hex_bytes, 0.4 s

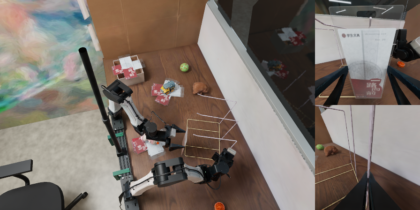R 384 1092 388, 60 16 78, 79 1 -61, 3. L 134 1035 427, 99 3 -14, -14 2 -99, 82. Camera 1240, 0 85 52, 100 0 0

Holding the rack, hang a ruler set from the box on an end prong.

800800800800800800FFF8408508878058047FB36B
